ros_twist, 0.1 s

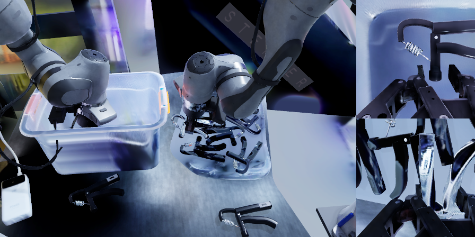R 418 -66 31, 34 0 -94, -89 32 -32, 46. L 353 291 23, -1 26 -96, 100 0 -1, 38. Camera -319 49 725, 74 -7 -67, -9 -100 0

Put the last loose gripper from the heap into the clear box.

right_twist: {linear: {x: -0.013, y: -0.010, z: 0.014}, angular: {x: 0.00, y: 0.00, z: 0.00}}
right_gripper: {position: 0.006}
left_twist: {linear: {x: 0.000, y: 0.000, z: 0.000}, angular: {x: 0.00, y: 0.00, z: 0.00}}
left_gripper: {position: 0.038}
